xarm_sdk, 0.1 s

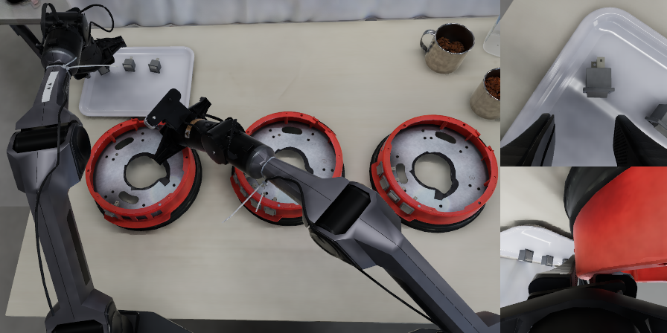R 413 258 65, 42 67 -60, -84 54 0, 12. L 558 439 65, 29 22 -93, 56 -83 -2, 41. Camera 0 1 853, 38 8 -92, 6 -100 -7
right.set_servo_cartesian([412.7, 258.0, 65.3, 179.6, 52.9, -122.8])
right.set_gripper_position(106)
left.set_servo_cartesian([558.0, 438.7, 65.4, -178.7, -21.2, 33.3])
left.set_gripper_position(346)

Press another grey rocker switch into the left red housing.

right.set_servo_cartesian([410.0, 255.9, 47.3, 179.9, 51.5, -122.3])
right.set_gripper_position(0)
left.set_servo_cartesian([567.2, 434.8, 57.8, -179.6, -23.1, 34.1])
left.set_gripper_position(355)
